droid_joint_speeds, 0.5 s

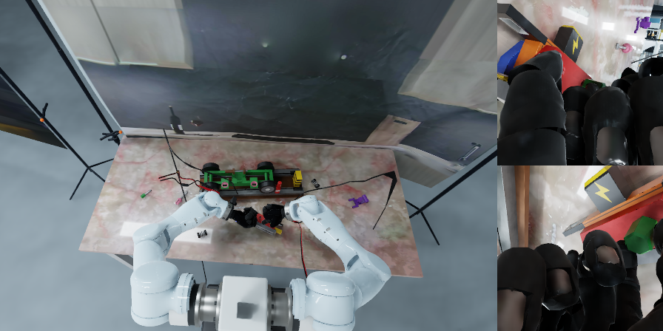R joints -60 -47 38 -88 -114 -44 -32, 380 -99 59, 0 0 -100, -21 -98 0, 16, tips -26 -127 201, -2 -152 185, -6 -127 125, 12 -123 117, 18 -112 91. L joints 47 -63 -17 -63 141 1 62, 404 -26 39, 34 -41 -85, -49 -84 21, 0, tips 14 143 198, 14 135 183, 4 121 123, 13 120 110, 29 119 94. Camera -91 -23 1274, 54 3 -84, 5 -100 0

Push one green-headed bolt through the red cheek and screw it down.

[-0.87, -0.28, 0.48, -0.70, 0.60, 1.07, 1.95, 1.00, 0.000, 0.000, 0.000, 0.001, 0.002, -0.001, 0.000, 0.000, 0.000, 0.000, 0.000, 0.000, 0.000, 0.000, 0.000, 0.00, 0.00, 0.00, -0.01, 0.00, -0.01, 0.00, 1.00, 0.000, 0.000, 0.000, 0.000, 0.000, 0.000, 0.000, 0.000, 0.000, 0.000, 0.000, 0.000, 0.000, 0.000, 0.000]
